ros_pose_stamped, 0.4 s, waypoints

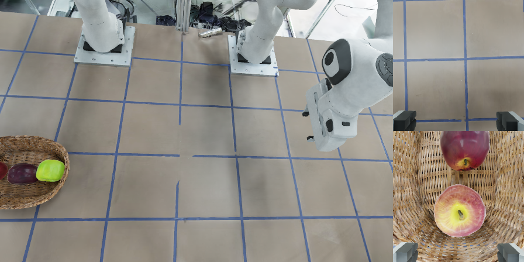R 640 -662 121, 0 0 -100, 100 -3 0, 76. L 523 407 266, -1 0 -100, 100 -3 -1, 77. Camera 809 -25 847, -40 11 -91, 0 99 12
right_pose: {position: {x: 0.6403, y: -0.6617, z: 0.1213}, orientation: {x: 0.716, y: 0.698, z: 0.002, w: 0.000}}
right_gripper: {position: 0.0763}
left_pose: {position: {x: 0.5228, y: 0.4071, z: 0.2664}, orientation: {x: -0.717, y: -0.697, z: 0.002, w: 0.003}}
left_gripper: {position: 0.0766}

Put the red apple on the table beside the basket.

right_pose: {position: {x: 0.6441, y: -0.6578, z: 0.1102}, orientation: {x: 0.716, y: 0.698, z: 0.002, w: 0.001}}
right_gripper: {position: 0.0778}
left_pose: {position: {x: 0.5230, y: 0.4071, z: 0.2666}, orientation: {x: -0.717, y: -0.697, z: 0.002, w: 0.003}}
left_gripper: {position: 0.0780}
